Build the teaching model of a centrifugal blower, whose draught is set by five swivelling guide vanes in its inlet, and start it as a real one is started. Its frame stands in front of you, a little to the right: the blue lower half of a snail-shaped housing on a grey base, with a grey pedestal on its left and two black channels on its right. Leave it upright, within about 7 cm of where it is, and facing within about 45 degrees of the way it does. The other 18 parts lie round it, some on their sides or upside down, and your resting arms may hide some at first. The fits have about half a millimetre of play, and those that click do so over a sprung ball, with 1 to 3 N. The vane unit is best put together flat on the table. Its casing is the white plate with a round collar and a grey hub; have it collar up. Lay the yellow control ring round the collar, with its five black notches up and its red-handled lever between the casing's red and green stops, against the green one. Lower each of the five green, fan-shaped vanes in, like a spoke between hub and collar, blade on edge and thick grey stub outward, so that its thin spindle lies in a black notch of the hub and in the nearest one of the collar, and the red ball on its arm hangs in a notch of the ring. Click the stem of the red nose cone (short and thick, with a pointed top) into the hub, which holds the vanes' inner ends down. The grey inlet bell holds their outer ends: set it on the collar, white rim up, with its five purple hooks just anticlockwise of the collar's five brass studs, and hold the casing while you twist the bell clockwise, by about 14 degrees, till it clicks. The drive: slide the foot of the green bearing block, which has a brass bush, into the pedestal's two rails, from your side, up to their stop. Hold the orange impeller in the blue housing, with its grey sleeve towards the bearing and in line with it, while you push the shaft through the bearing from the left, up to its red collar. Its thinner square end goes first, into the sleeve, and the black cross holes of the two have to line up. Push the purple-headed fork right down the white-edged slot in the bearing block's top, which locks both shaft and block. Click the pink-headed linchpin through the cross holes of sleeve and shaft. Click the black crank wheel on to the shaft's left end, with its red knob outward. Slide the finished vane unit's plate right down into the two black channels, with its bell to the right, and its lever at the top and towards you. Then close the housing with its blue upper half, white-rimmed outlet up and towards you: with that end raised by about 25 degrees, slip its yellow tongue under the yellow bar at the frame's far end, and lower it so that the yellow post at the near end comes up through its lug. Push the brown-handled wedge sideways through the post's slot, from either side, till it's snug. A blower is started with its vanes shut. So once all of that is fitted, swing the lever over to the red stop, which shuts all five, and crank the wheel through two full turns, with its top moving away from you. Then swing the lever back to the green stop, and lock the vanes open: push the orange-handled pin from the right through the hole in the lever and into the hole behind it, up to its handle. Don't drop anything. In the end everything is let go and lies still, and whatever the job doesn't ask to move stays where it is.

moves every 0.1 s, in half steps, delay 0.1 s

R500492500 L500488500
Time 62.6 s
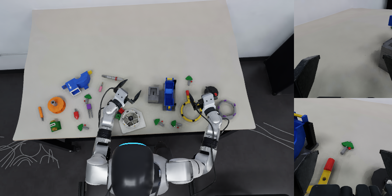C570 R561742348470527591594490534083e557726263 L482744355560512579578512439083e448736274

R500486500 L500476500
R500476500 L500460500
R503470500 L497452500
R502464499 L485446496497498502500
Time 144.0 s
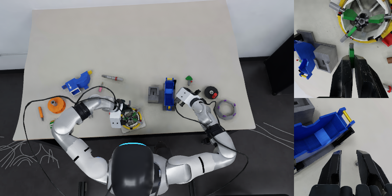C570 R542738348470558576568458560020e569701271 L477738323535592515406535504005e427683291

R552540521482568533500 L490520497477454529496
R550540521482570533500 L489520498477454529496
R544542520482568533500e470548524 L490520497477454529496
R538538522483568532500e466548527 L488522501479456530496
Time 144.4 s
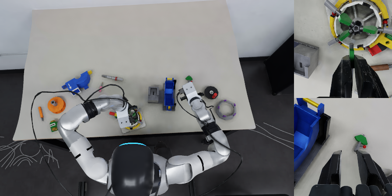C570 R549745353489561578594480529020e565707275 L476741322515598508405517475005e433683295

R538534522485568531500 L488524501482460526496
R530534518486556525500 L488526504487470519496e523520515
R519536516490542520500 L491526504491478514496
R515532514493526510500 L494524505496488508496
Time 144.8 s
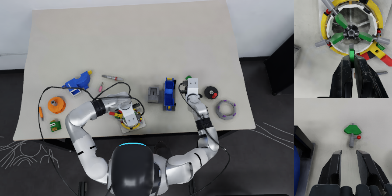C570 R552751357504567574600499496020e559714280 L475746322503600500410502457005e438684298

R508530514496514505500 L499520506501496504496
R507522513497506500500 L498520504
R504518509 L498518504
R501512504 L495512504
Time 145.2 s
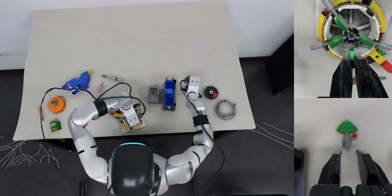C570 R554755359508569572599501487020e555715283 L475748322502600499411501454005e439687299

R500508500 L495506504
L497504502
R496500501 L497504502
L496504501
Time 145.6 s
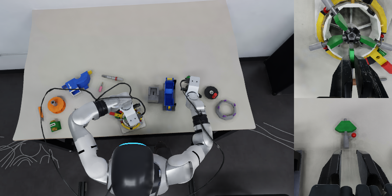C570 R554755359509569572599501487020e555715284 L475749322502600500411501454005e439687299

L497504500
hold
hold
hold
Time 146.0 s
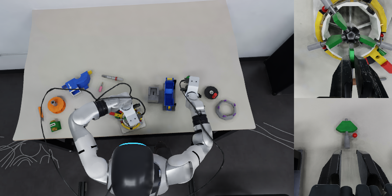C570 R554755359509569572599500488020e555715284 L475749322501600500411501455005e439687299

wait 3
L500504500
L500506503
L500510503
L498510504
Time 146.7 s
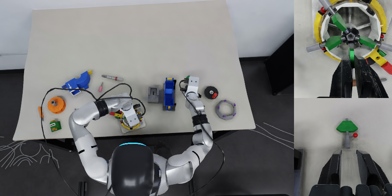C570 R554756359509569572599500488020e555715284 L475750322500600500411500455005e439688299

L498512504
L498512504
L500514503
L500514503
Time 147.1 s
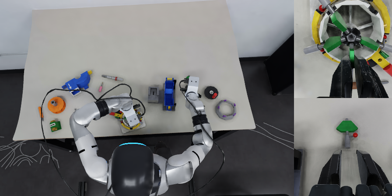C570 R554756359509569572599500488020e555715284 L475752322500600500411500455005e439689299

L500512503
L498508501
L500500500
hold
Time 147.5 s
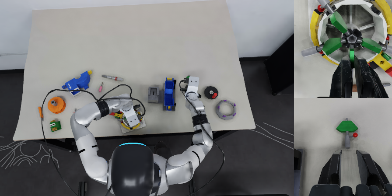C570 R554756359509569572599500488020e555715284 L475753323500600500411500455005e440690300

hold
hold
R501512512501500502511 L498500501500500500514
R502522523501500502511 L498500501500500500508
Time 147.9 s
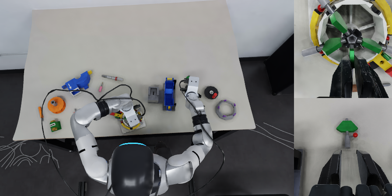C570 R553756360508568572599500489025e554715285 L475753323500600500411500455007e440689300

R508528529500502500506 L500488500500500500505
R512526523 L500476500
R508522519 L501470502
R508512511 L503478500
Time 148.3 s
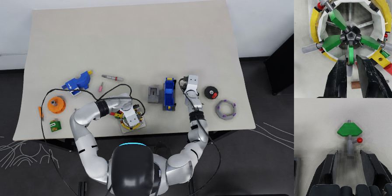C570 R554761364508569572599501488030e550715288 L474751323500600501411500455013e439688299

R504506505 L503482500
L503482500
L503478500
L503478500
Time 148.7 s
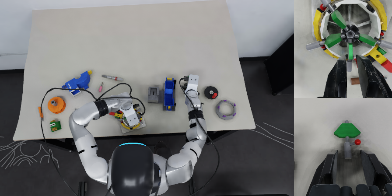C570 R555761365508568573599501488030e549715289 L475748323500600501411500455013e439687299

L501478502
L501482502
L503488500
L503492500
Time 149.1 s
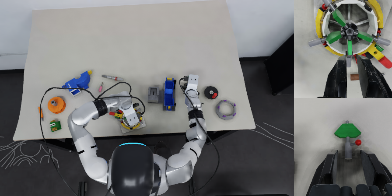C570 R554761365508568573599501488030e549715289 L475747323500600500411500455013e439686299

L504494502
L504494502
L504494502
L501496502
hold
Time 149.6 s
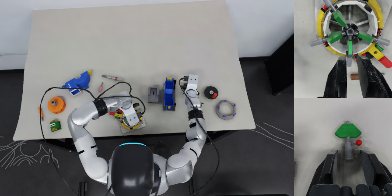C570 R554761365508568573599501488030e549715289 L475746323500600501411500455013e439686299

hold
hold
R500500500500500500469
R500500500500500500469
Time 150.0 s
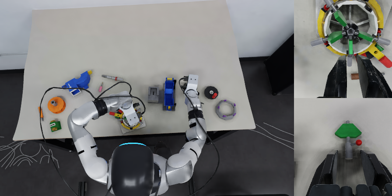C570 R554761365507568573599501489013e549714289 L475746323500600501411501455013e439685299

R503500500500500500483
R503500500502500499492
R503500500502500499492
R503500500502500499492
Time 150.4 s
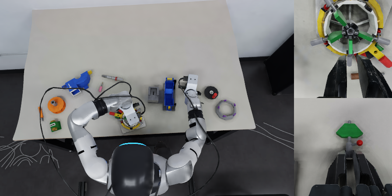C570 R554761365507568573599501489009e549714289 L475746323500600501411501455013e439685299

hold
hold
R500488500 L499484506504504495506
R500474500 L499470508506506488506
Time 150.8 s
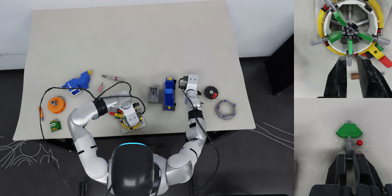C570 R554761365508568573599501489009e550714289 L475745323501600501411501455015e437685298

R496454495501498504492 L498452514512512479500
R493440493504496509492 L501444514514516475500
R469424481510486520492 L501436519518520470500
R447412471514480529492 L504434522521524468500
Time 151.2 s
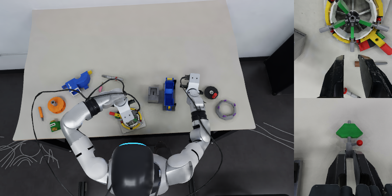C570 R553752362502567574600505493009e555713284 L473734327518598510409520463018e431682294

R426408460519474536492 L499434526521524465500
R403402462522472541492 L500434527524524465500
R392410460524472540492 L500438527523524464500
R387412460524474540492 L500442524521524465500
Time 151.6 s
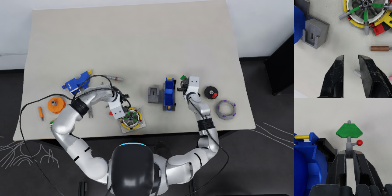C570 R540741355480559578597523508009e560715278 L473724332537591519412541477018e427681291

R386422462521476536492 L498448524521522465500
R385432460520478535492 L496450525521522465500
R383440461519480533492 L494456526521520465500
R385446460518480532492 L496462525520520466500
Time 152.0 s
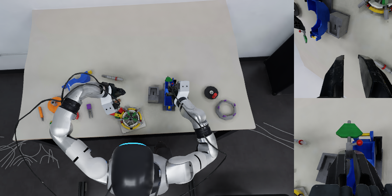C570 R518730347457543579587541526009e558720274 L472714337561576524423563497018e426682290

R381452462517482530492 L501474522519518472500
R381462462514482527492 L506484518515516477500
R391472465512484523492 L511496515510512483500
R407480471510488517492 L511504512506508488500
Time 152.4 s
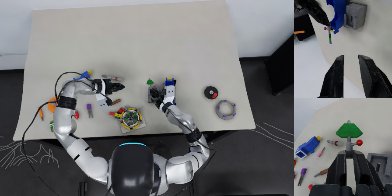C570 R499724341443530577578551537009e552726275 L472712340572565525432573508018e427685292

R419484477509490513492 L513512508503504493500
R433488482508492511492 L515514507
R449490488507494510492e463518500 L515512504
R460492489505496506492e467516499 L514510502
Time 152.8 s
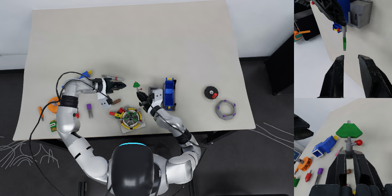C570 R487723338438523575572555543009e545729275 L474713342574562525434574510018e429686293

R477494492 L510508500
R489500495 L509508499
R496498498 L506506498
R496498498 L505504496
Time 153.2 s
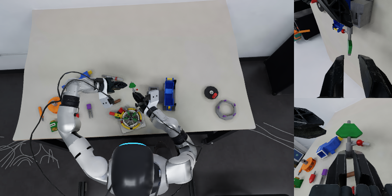C570 R484722337437521575571555544009e542731275 L475714342574562526434574510018e429687294

R496498498 L505504496
R496498498 L506504495
R498498497 L503504498
L503502498
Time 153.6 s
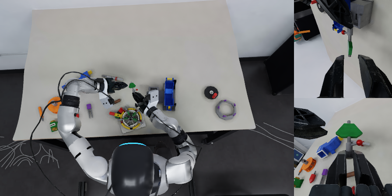C570 R484722337437521575571555545009e542731275 L475714342574562525434574510018e429687294

hold
hold
hold
hold
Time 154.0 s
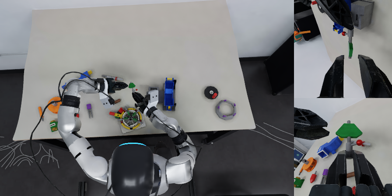C570 R484722337437521574570555545009e542731275 L475714342574562525434575510018e429687294

L508508504
L515514507
L517516507
L511510505
L509506506
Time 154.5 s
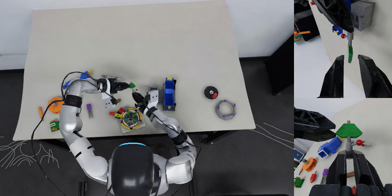C570 R484722337437521574570555545009e542731275 L478717343574562525434575509018e430689295

L510508507503500500500
L512510506
L510508507
L512506506504498499500
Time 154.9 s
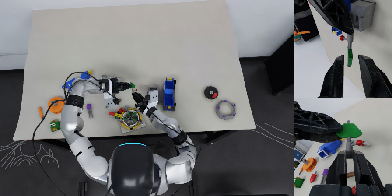C570 R484722337437521574570555545008e542731275 L480719344574562525434575509018e431690295

L509504506
L504500502
L500496503
hold
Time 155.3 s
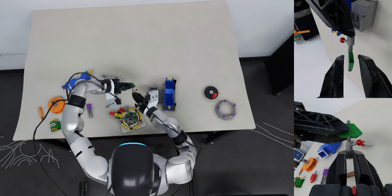C570 R484722337437521574570555545008e542731275 L481719344574562526434575510018e431690295

L498496504
L498496504
hold
hold
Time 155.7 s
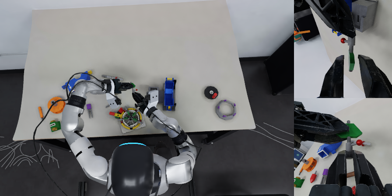C570 R484722337437521574570555545008e542731275 L481719344574562526435575510018e431690295

hold
hold
L500498500500502500481
L502500499500502500481
